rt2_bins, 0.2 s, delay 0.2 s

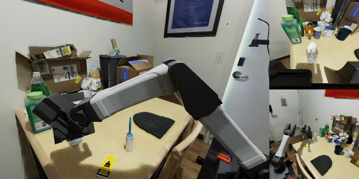R 521 260 98, 81 -34 -48, -36 -93 5, 74. Camera 107 409 425, 61 -72 -33, -75 -66 5

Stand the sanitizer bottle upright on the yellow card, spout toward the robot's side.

0 128 128 128 128 128 128 1
